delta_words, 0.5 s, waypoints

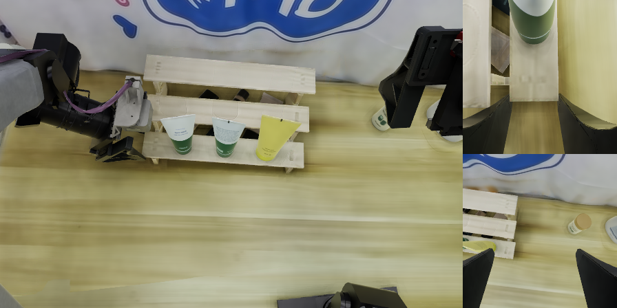R 245 350 209, -7 55 83, 100 0 8, 87. L -118 617 224, 79 61 -6, -6 -2 -100, 48. Camera 658, 6 95 32, 100 -7 0

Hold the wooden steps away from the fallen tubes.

R right 0 L left 5 near 135 tipnear 1 ccw 1 close 12
